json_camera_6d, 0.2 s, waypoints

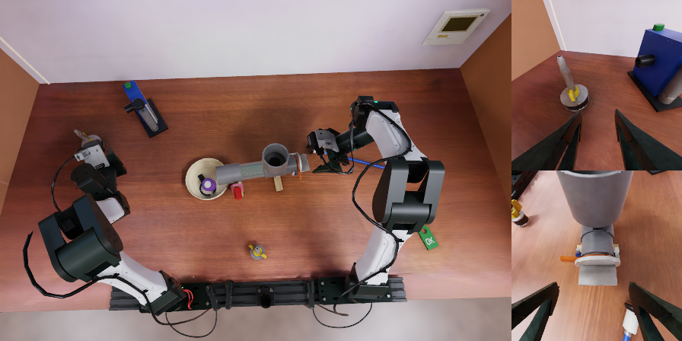R 171 -36 857, -70 37 61, -15 -91 37, 79. L -467 -55 895, -35 -70 63, 93 -34 14, 41. Camera 903, -1 -35 -94
{"right": {"position": [0.171, -0.036, 0.857], "rotation": [-0.696, -0.169, -0.698, -0.152, -0.915, 0.374], "gripper": 0.079}, "left": {"position": [-0.467, -0.055, 0.895], "rotation": [-0.116, -0.631, -0.767, 0.929, -0.342, 0.141], "gripper": 0.041}}

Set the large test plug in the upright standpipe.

{"right": {"position": [0.180, -0.040, 0.857], "rotation": [-0.705, -0.141, -0.695, -0.158, -0.924, 0.348], "gripper": 0.080}, "left": {"position": [-0.524, -0.077, 0.891], "rotation": [-0.175, -0.537, -0.825, 0.814, -0.550, 0.186], "gripper": 0.040}}
